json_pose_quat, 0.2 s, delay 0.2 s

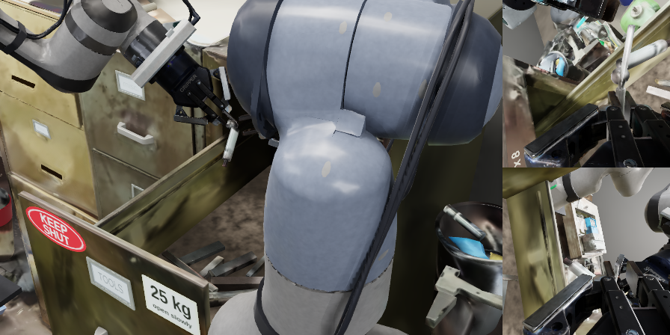R 342 -52 1464, -39 87 -32, 16 40 90, 21. L 389 19 1421, 16 -77 -61, -70 35 -62, 10. Camera -412 -583 1983, 69 48 -55, 57 -82 0
{"right": {"position": [0.342, -0.052, 1.464], "rotation": [0.211, 0.040, -0.811, -0.544], "gripper": 0.021}, "left": {"position": [0.389, 0.019, 1.421], "rotation": [0.101, 0.376, -0.815, 0.429], "gripper": 0.010}}

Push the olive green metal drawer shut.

{"right": {"position": [0.261, -0.075, 1.466], "rotation": [0.150, 0.029, -0.886, -0.437], "gripper": 0.015}, "left": {"position": [0.385, 0.057, 1.439], "rotation": [0.041, 0.449, -0.812, 0.369], "gripper": 0.000}}
